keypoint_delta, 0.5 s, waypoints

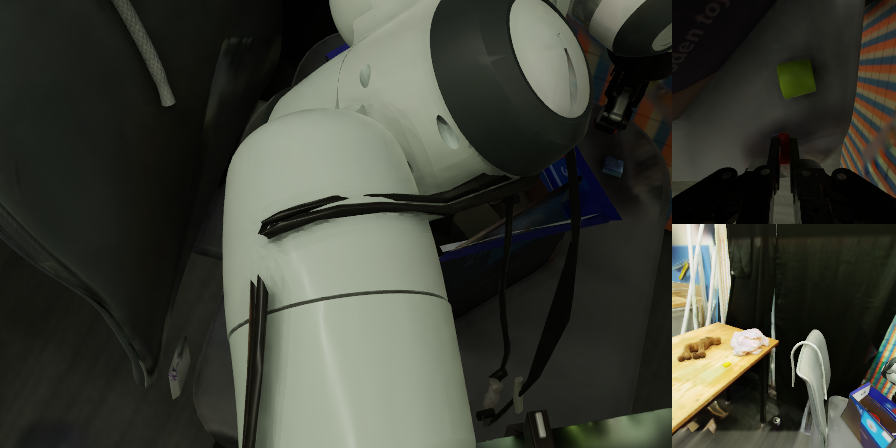R 273 1110 614, -10 99 -9, 38 12 92, 10. Camera 810, -1 91 41, 100 1 0

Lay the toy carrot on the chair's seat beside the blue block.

R497542508502502519495498501
